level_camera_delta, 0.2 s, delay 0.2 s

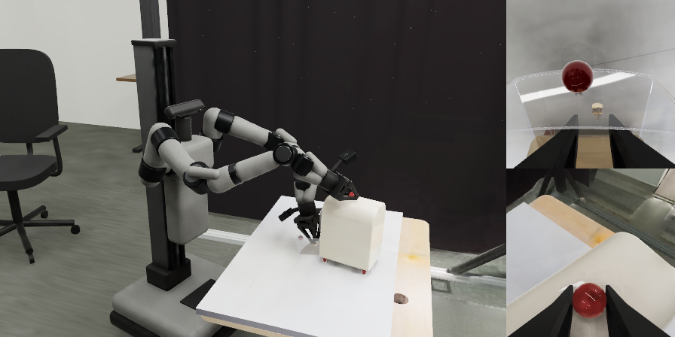R 302 537 1242, 79 55 27, 32 0 -95, 27. L 204 727 1311, 25 95 -17, 55 1 84, 25. Base. Camera 764, 0 34 94, 100 0 0

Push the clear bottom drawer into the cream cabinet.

R500500500500500500494 L473447508486500480507 B500500500
